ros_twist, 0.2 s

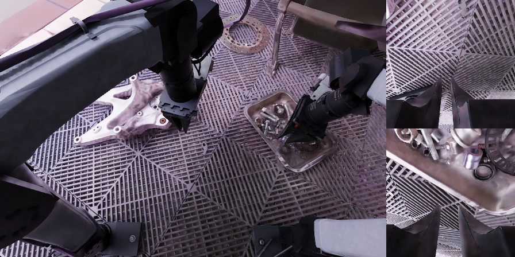R 262 -247 84, 13 22 -97, -49 -83 -26, 22. L 244 34 178, 4 -12 -99, -33 -94 10, 11. Camera 46 3 565, 44 2 -90, 2 -100 -1

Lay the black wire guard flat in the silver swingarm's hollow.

right_twist: {linear: {x: -0.007, y: -0.095, z: -0.010}, angular: {x: -0.23, y: 0.04, z: -0.35}}
right_gripper: {position: 0.023}
left_twist: {linear: {x: 0.005, y: -0.072, z: -0.110}, angular: {x: 0.00, y: 0.07, z: -0.03}}
left_gripper: {position: 0.011}
